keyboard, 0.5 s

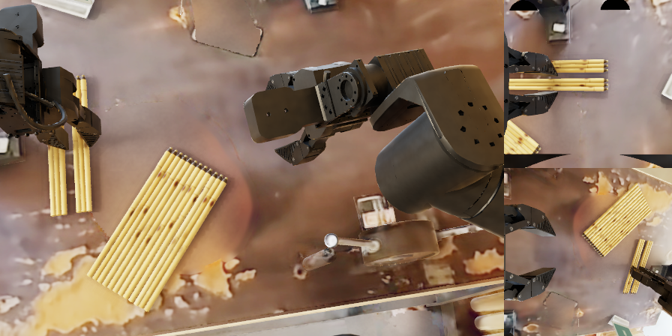R 32 751 302, -36 92 15, -25 -26 93, 62. L -276 832 314, 0 100 0, 99 0 14, 31. Camera 857, -1 95 30, 100 1 0

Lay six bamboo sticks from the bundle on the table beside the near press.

R> a39 f12 s33 q11 l6 x1 L> a14 r45 w15
